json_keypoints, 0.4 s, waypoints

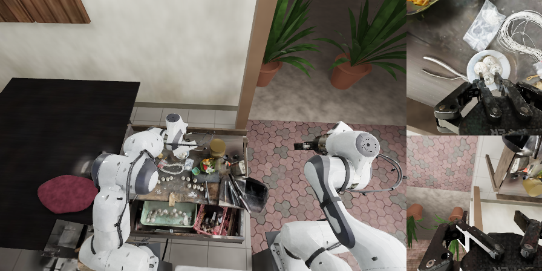R 349 -429 406, 49 1 -87, 0 100 1, 88. L 580 142 37, -1 -1 -100, -34 94 -1, 27. Camera -85 38 1240, 54 -3 -84, -9 -100 -2
{"right": {"points": [289.9, -430.0, 510.0, 349.0, -482.7, 404.9, 349.5, -374.9, 406.4]}, "left": {"points": [580.8, 142.8, 157.4, 572.1, 163.6, 37.2, 588.0, 119.5, 37.6]}}

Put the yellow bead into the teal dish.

{"left": {"points": [579.6, 141.4, 158.5, 569.4, 170.4, 38.5, 590.5, 112.2, 38.6]}}
